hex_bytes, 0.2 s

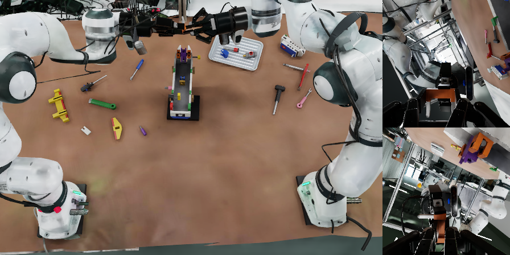R -17 823 792, -98 6 -19, 19 42 -89, 14. L -31 817 791, 100 5 -5, -2 90 43, 52. Camera 1221, 0 90 43, 100 0 0

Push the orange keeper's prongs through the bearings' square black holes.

7FB7F77FC800800800FFF7EE8018057FD7FA7F5DD0
